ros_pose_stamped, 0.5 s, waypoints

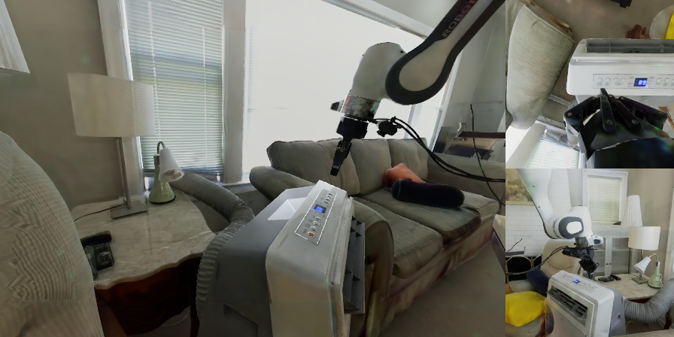R 541 64 333, 21 3 -98, -21 98 -1, 0. Camera 343 688 494, 63 -74 -26, -76 -65 3
pose: {position: {x: 0.5406, y: 0.0641, z: 0.3329}, orientation: {x: -0.108, y: 0.989, z: 0.005, w: 0.105}}
gripper: {position: 0.0000}

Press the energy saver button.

pose: {position: {x: 0.5377, y: 0.0645, z: 0.2883}, orientation: {x: -0.108, y: 0.988, z: 0.005, w: 0.106}}
